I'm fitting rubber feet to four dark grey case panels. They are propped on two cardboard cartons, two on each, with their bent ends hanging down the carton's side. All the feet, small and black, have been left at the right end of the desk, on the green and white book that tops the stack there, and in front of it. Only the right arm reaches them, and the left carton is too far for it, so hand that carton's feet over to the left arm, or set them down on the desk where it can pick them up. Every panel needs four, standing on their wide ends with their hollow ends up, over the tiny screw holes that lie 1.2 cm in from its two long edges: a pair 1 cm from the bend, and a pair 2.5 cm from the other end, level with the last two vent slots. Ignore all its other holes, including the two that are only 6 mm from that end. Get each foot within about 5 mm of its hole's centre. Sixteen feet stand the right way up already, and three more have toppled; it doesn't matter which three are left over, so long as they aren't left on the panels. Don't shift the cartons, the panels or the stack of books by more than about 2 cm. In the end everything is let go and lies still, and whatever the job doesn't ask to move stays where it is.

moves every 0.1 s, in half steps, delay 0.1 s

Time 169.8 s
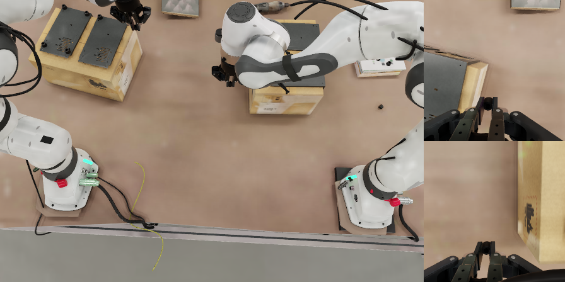C571 R517760390500600501600500500015e614641340 L436747440500600502600500498016e386632341

R433594489497506499490 L463500548
R439598491497506499490 L464506550494502501490
R445602495497506499490 L466516551494502501490
R450606497 L466522551494502501490
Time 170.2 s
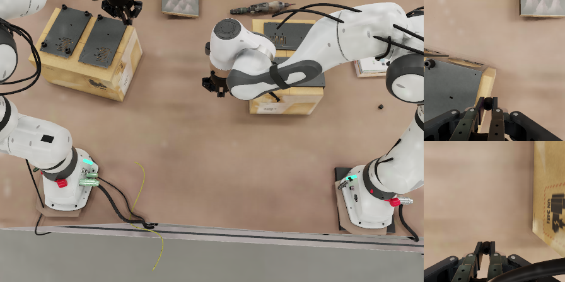C571 R510771386500600500600500500015e607647346 L429746445501600502600500498016e385632342

R459606501 L472532548494502501490
R466600503 L477536546
R472584506 L484534542
R475572507 L492534539
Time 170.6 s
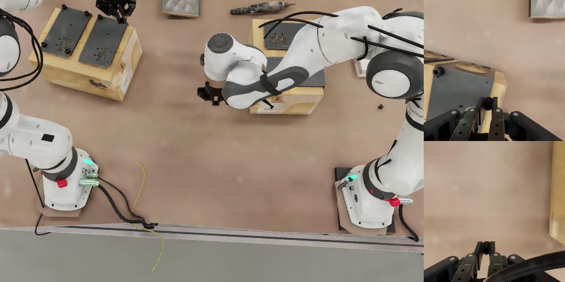C571 R506784385500600499600500500015e601653351 L424750448500600500600500498016e385633346

R478560510 L497530537
R480552509 L500528533
R483546510 L502524532
R484542509 L501522530
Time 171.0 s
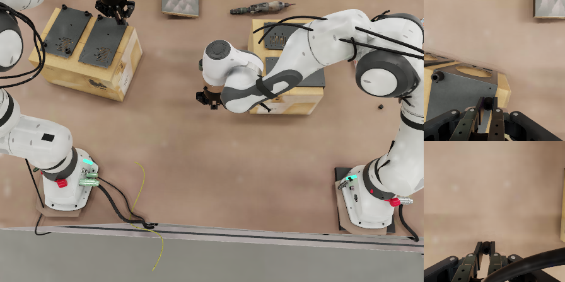C571 R505791384500600499600500499015e598657354 L422753450501600499600499498016e386634348

R486540509 L503520530
R486540509 L502520528
R489538509 L502518528
R489536509 L501518526
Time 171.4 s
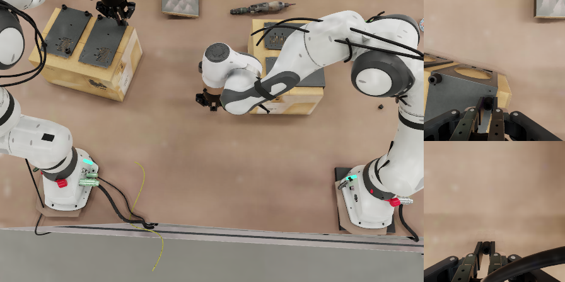C571 R504794384500600499600500499015e597659355 L422755450501600499600499498016e386634350

R489534509 L501518526
R489528509 L501516526
R489524509 L501514526
R489522509 L500512524
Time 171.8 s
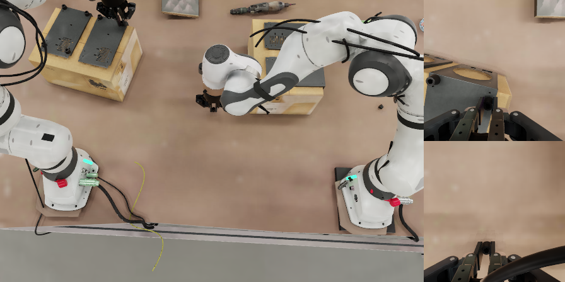C571 R504796384500600499600500499015e596660355 L422756450501600499600499498016e386634351

R489520509 L500510524
R490518507 L501508522
R493514503 L501506517
R496508502 L501504513
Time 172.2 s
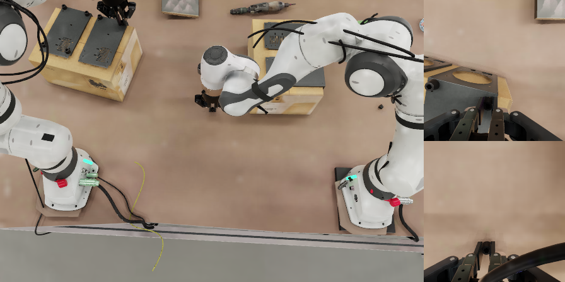C571 R503798385500600500600500497015e595662356 L422757452501600499600499497016e386635352

L500500504
hold
R503496501 L500496496
R504496500 L499496494
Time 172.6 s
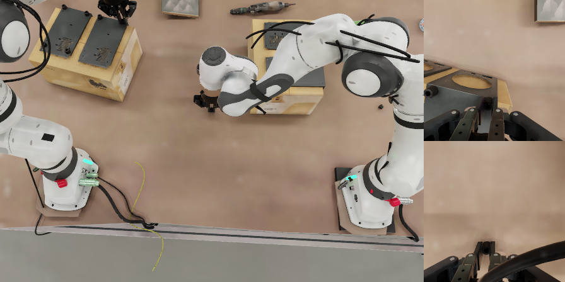C571 R502799386500600499600500497015e594663356 L422758454501600499600499497016e387636354

R505496497 L499496494
R505496497 L499496494
R505496497 L499496494
R505496497 L497496495
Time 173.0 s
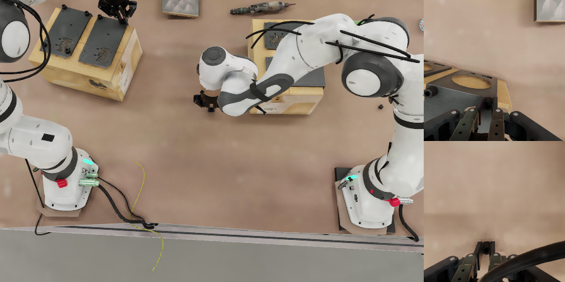C571 R502799386500600499600500497015e594663356 L422758454500600499600500496016e387636354

R505496497 L497496495
R505496497 L497496495
R505496497 L497496495
R504496498 L497498495
R504496498 L499498494
R504496498 L500500496
R502498499 L500502496
L498502496
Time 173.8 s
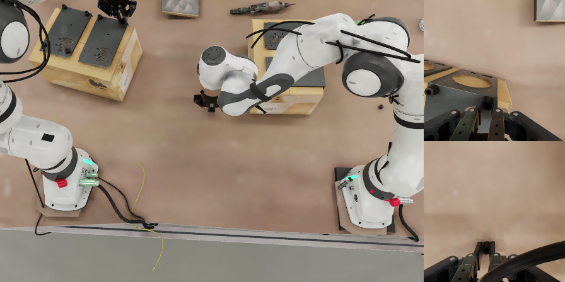C571 R503799386500600500600500497015e594663356 L422757454500600499600500496016e387635354

L498502496
hold
hold
hold
hold
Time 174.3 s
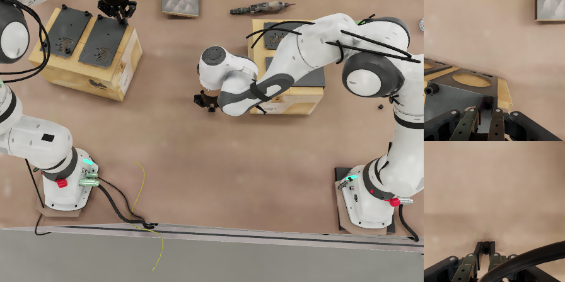C571 R503799386501600500600499497015e594663356 L422757453500600499600500497016e387635354

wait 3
R500500500500500500528 L501500502500500500528
R500500500500500500528 L501500502500500500528
R500500500500500500527 L501502502500500500528
R500500500500500500519 L501502502500500500518
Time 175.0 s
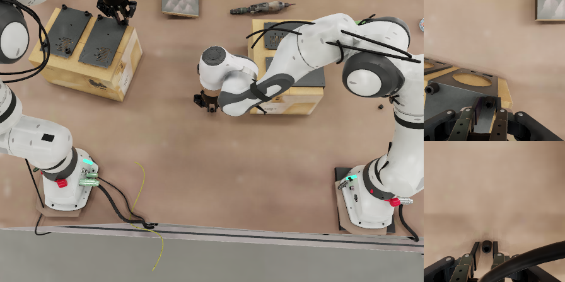C571 R503799386501600500600499497028e594663356 L422757453500600499600500497031e387635353

R500500500500500500511 L501502502500500500508
hold
hold
hold
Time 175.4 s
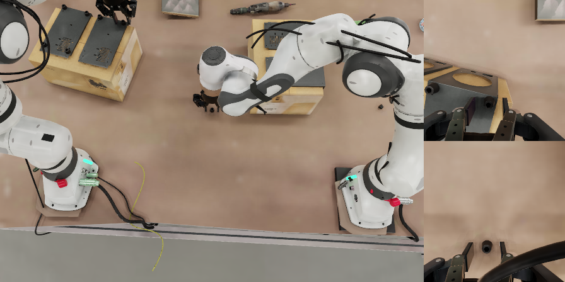C571 R503799386501600500600499497043e594662356 L422757453500600499600500497044e387635353

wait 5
R500472500500500500489 L503486501
R503444501500500500489 L505470497
R507416501500500500491 L514458491
R512400503 L521446484
